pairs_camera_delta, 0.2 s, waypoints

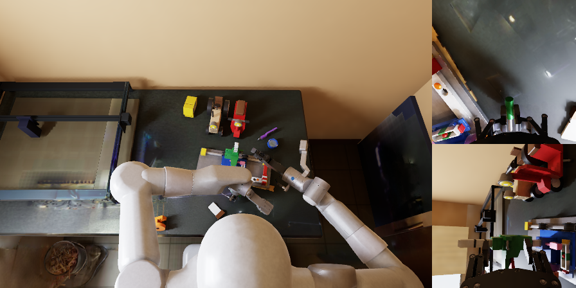R 158 39 1102, -74 -50 46, 31 35 88, 50. L 88 206 1187, 6 31 95, -54 81 -23, 10. Camera 1191, 0 -42 -91

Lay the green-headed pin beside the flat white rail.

R: position x=+1 y=+0 z=+0 rotation rx=-0.3 ry=-0.2 rz=+0.1 grip=-1 | L: position x=+0 y=+5 z=+9 rotation rx=+0.0 ry=+0.0 rz=+0.2 grip=-10
